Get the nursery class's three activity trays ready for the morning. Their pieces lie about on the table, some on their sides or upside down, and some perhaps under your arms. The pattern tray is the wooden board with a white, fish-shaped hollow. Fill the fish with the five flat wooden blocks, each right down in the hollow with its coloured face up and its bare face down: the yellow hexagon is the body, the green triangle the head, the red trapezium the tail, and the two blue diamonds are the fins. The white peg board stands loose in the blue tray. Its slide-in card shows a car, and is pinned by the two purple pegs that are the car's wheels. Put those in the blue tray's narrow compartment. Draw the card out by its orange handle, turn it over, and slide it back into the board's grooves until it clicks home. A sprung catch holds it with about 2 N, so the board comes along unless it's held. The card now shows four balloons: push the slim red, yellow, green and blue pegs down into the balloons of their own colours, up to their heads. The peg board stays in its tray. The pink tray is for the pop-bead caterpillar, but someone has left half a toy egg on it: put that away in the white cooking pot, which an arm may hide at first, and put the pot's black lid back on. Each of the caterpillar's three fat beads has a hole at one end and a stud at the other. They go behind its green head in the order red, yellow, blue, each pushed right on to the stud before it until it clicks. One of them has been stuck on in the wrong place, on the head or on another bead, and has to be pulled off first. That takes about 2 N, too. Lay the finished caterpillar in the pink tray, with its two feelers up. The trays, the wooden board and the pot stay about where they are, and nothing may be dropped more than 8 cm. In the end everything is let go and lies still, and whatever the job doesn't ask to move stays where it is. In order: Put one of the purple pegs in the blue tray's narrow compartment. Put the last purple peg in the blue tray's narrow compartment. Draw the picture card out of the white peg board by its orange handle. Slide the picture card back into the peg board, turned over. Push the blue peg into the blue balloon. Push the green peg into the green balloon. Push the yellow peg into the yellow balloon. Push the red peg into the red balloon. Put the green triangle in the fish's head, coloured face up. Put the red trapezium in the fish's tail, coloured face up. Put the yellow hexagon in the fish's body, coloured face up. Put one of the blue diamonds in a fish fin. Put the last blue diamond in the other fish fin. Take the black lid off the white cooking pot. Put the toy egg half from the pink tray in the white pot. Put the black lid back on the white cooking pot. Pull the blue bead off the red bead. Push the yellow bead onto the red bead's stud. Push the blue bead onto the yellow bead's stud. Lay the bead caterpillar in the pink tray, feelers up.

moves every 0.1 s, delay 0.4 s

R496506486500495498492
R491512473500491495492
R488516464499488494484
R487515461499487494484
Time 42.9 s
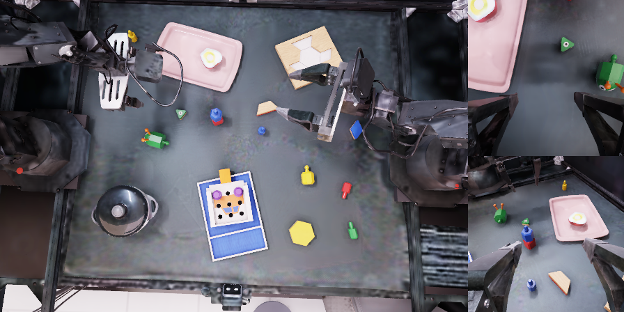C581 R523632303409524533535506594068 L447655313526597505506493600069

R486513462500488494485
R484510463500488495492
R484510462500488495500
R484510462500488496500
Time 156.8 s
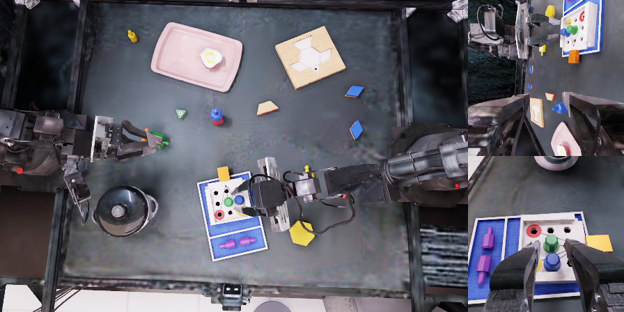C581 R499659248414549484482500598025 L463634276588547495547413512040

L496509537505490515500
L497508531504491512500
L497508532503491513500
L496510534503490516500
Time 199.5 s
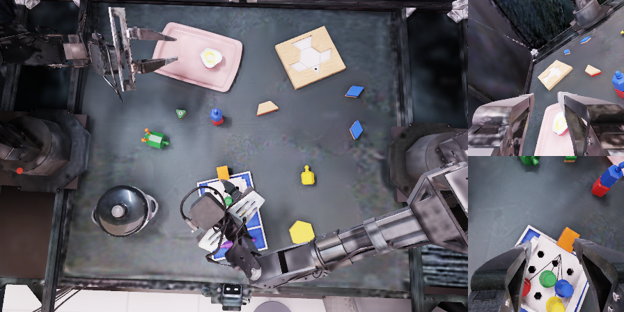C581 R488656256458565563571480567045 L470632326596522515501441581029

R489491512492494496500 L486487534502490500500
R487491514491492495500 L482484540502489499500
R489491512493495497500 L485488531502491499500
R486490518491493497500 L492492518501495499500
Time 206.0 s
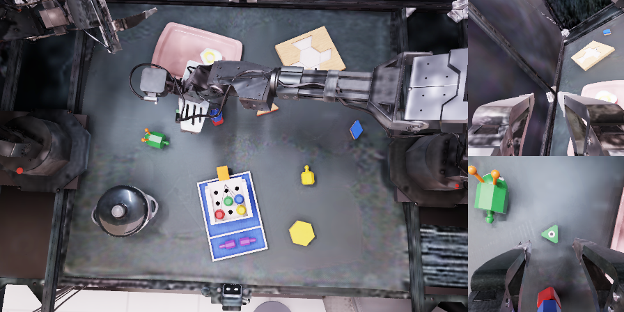C581 R467666303450587504509500600045 L459624348591521536483440578029

R495500497
R496498497
R496496496
R496497497
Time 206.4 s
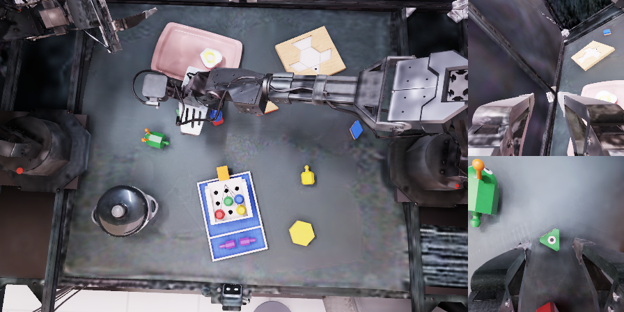C581 R466672304451587505509500600045 L459624348591521536483440578029

R497498497
R498499498500500501492
R500499498499500500492
R500500499500500500484
R501501500500500500484
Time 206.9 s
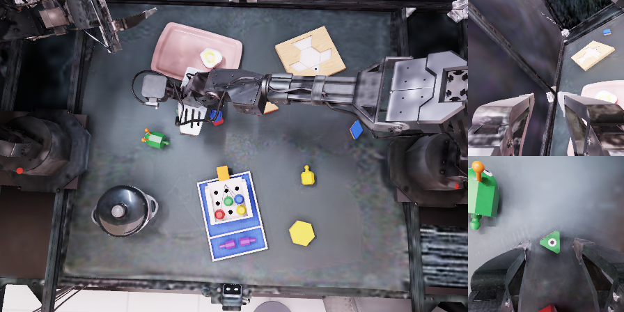C581 R465672303450587505509500600045 L459624348591521536483440578029

R500500500500500500484
R500500499500500500484
R501500500500501500486
R501500500500500500487
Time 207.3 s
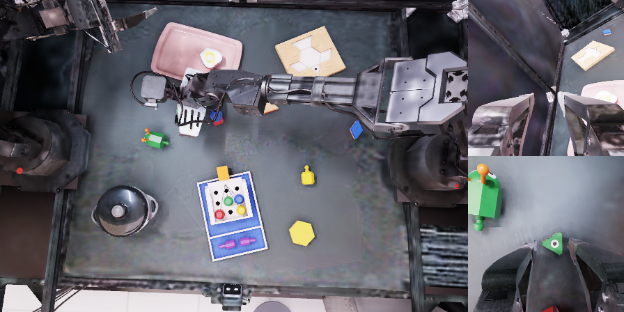C581 R464672303450586504509500600030 L459624348591521536483440578029

R500500499500500500492
R501501500500500500492
R502483501500500500492
R504466504
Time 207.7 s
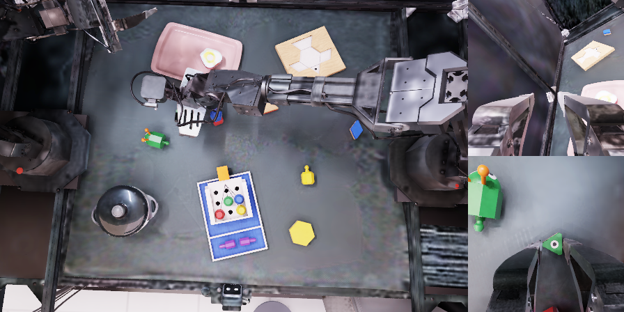C581 R464672303449586505509500600021 L459624348591521536483440578029

R511446507502498503490
R515432512503496506490
R529436516504493505490
R542448523505491502490
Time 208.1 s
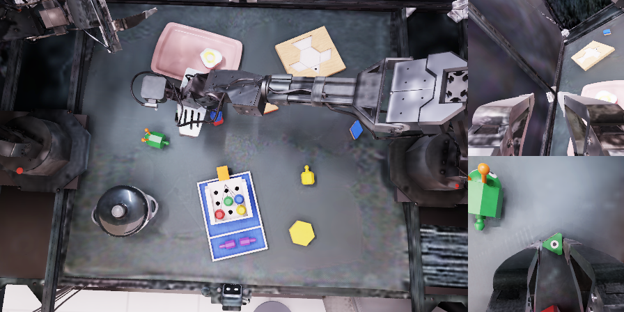C581 R465671302451587504508500600021 L459624348591521536483440578029

R546468524504491499490
R545483523503492497490
R544493520502492496490
R530496514500496497490
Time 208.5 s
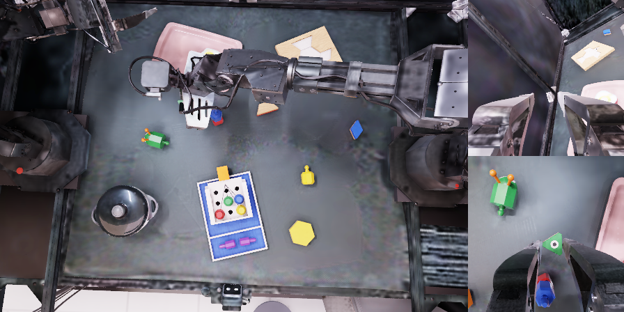C581 R471652304447585503500496600021 L459624348591521536483440578029

R530497513500496498490
R535497514501494497490
R541497517501493497490
R530497515500496498490
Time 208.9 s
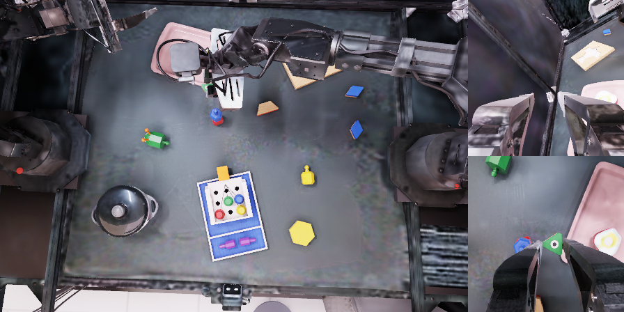C581 R485646310449586501487492599021 L459624348591521536483440578029

R530498514500496499490
R535499514500495499490
R541498515500494498490
R530500514
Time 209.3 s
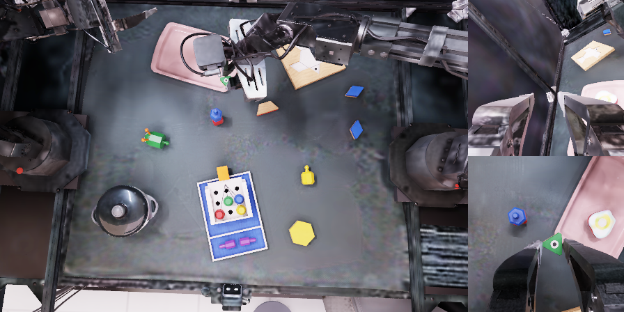C581 R496644314451587498479490597021 L459624348591521536483440578029

R530500513499497499490
R534501512500495500490
R542500516500495500490
R531501513
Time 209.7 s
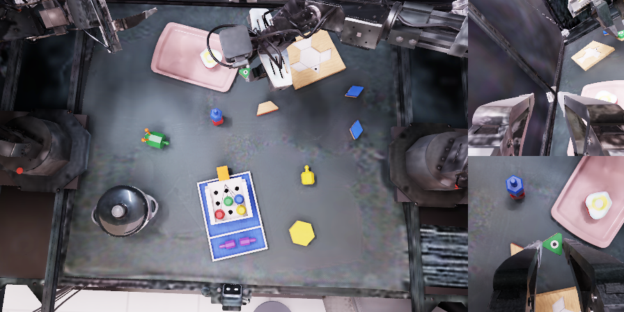C581 R506643318452588496471489595021 L459624348591521536483440578029

R531502511499499500490
R534502510499497501490
R541501514500496502490
R531502512
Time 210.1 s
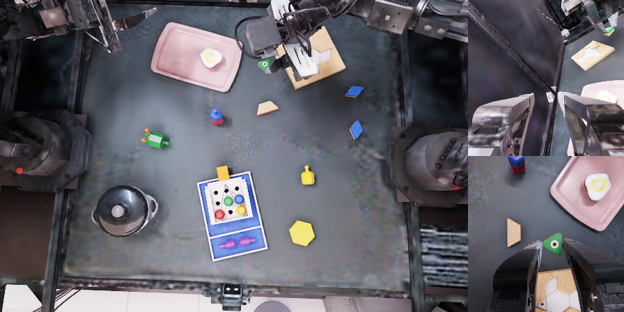C581 R517642322452588494465487593021 L459624348591521536483440578029

R531504511498500501490
R533507510498499501490
R541506514499499502490
R540516514497501500490
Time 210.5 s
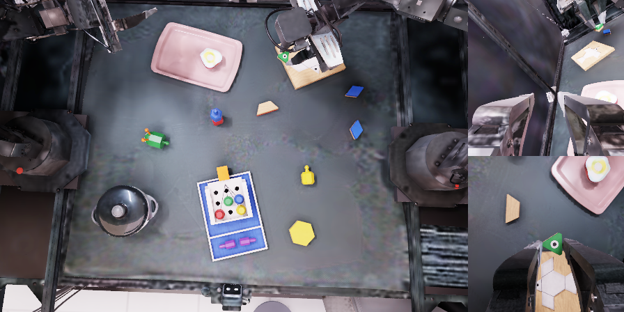C581 R527641326451587493460484590021 L459624348591521536483440578029

R535526511493502498490
R532532508491502497490
R527540505489502496490
R522542503488503495490
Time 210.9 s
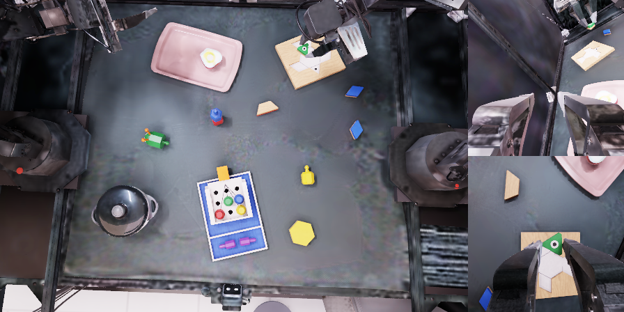C581 R538641330449585493458482589021 L459624348591521536483440578029

R517540501488503495490
R514533500489502496490
R511524498492502497490
R507521497494501498490
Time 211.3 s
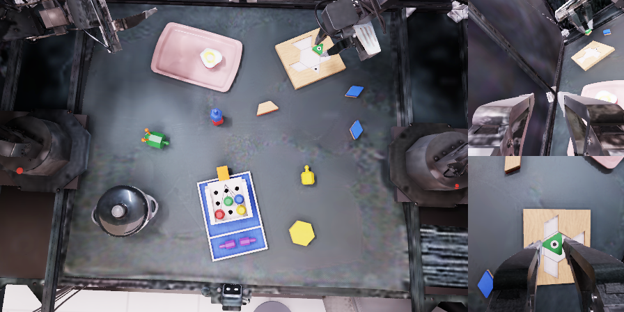C581 R548650334450586488458488590021 L459624348591521536483440578029

R505520495496501499490
R505520495496501499490
R505519495496501499490
R505517494496500499490
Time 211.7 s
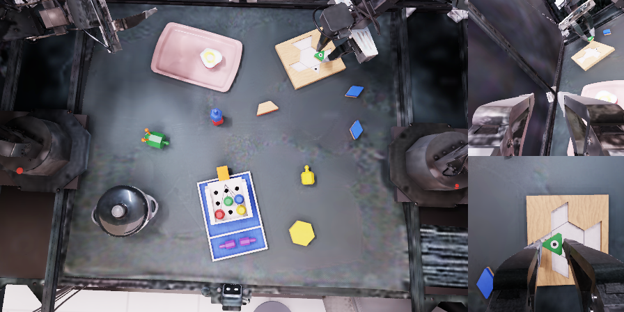C581 R551659335453587482459497591021 L459624348591521536483440578029

R505516495497501499490
R505516495497501499490
R505516495497501499490
R504514494496500499490
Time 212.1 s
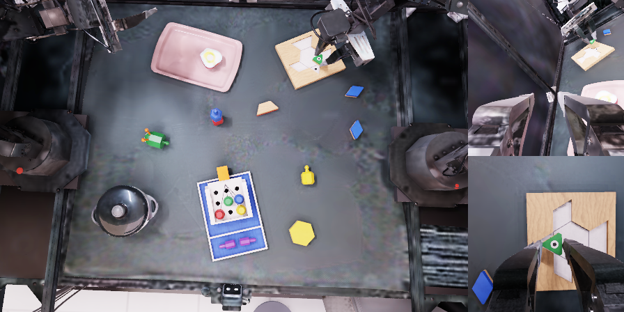C581 R551663335453587482459497591021 L459624348591521536483440578029

R504510495496501499490
R504509495496501499490
R505508495496501499490
R505508495496501499490
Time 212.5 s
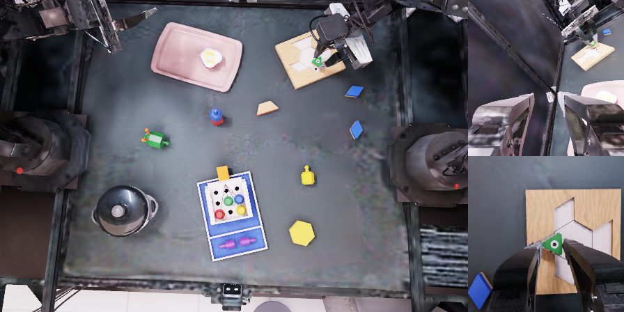C581 R551665335453587482459497591021 L459624348591521536483440578029

R505508495496501499490
R504505496
R503503498
R502502499
hold
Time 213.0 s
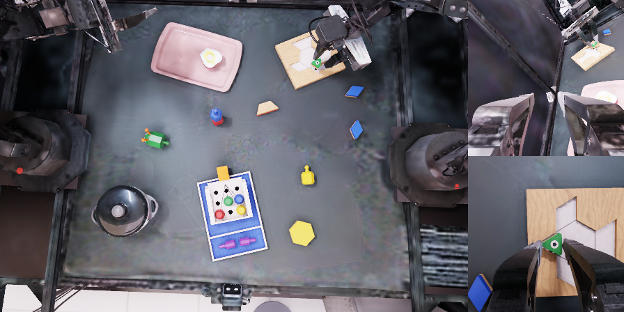C581 R551667334454587481459498591021 L459624348591521536483440578029

hold
hold
hold
hold
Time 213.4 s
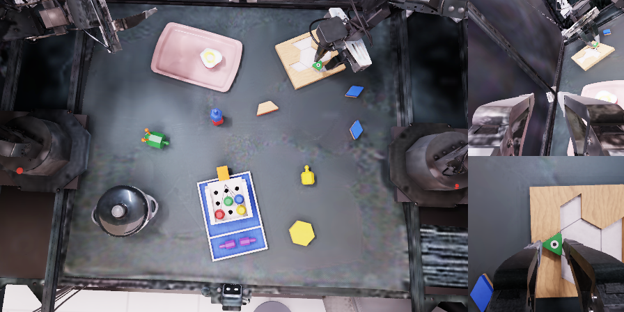C581 R552668333454586480460500592021 L459624348591521536483440578029

hold
hold
R499501500
R499504500
R499505500
R499505500
R499506500
R499506500
R499503500
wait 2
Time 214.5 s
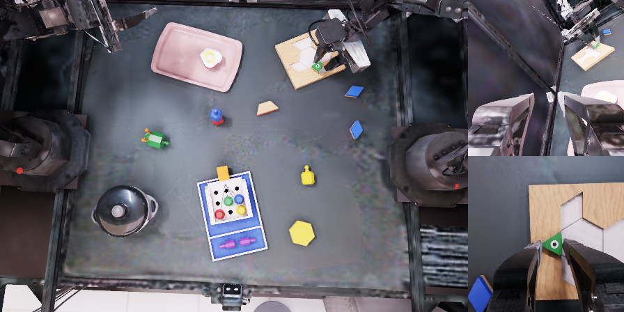C581 R552670333454586479460500592021 L459624348591521536483440578029

hold
R499500500500500500514 L511507493496500503521
R499500500500499500509 L522514485493499505521
R500500499500499500505 L531519479490499506512
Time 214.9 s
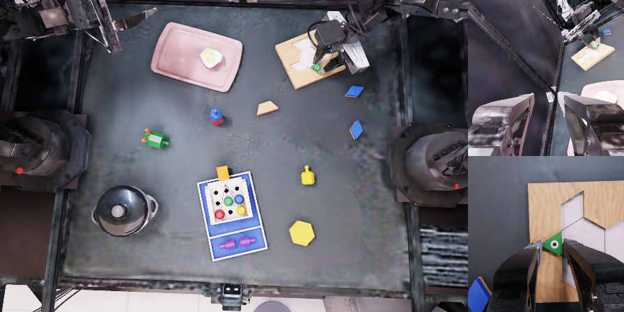C581 R552671333454586479460501592021 L459624348591521536483440578029

L522512485493499503500
R502489503 L521513488492498504500
R504478505 L523515488491497506500
R506469509 L530519481489497508500
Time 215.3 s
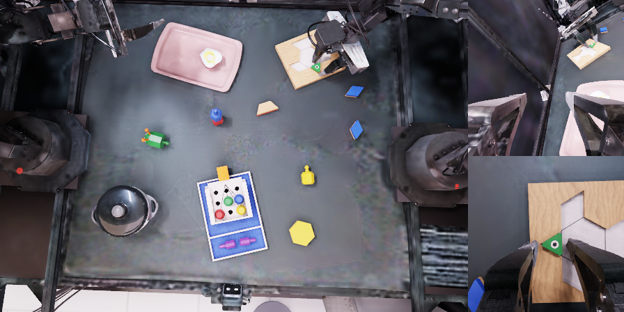C581 R552671333454586479460501592031 L464628345589527536485443581048

R503475509 L532519480489497508500
R501485507 L532519481488496508500
R499492506 L529518483488495508500
R499494506 L530517482489495509500
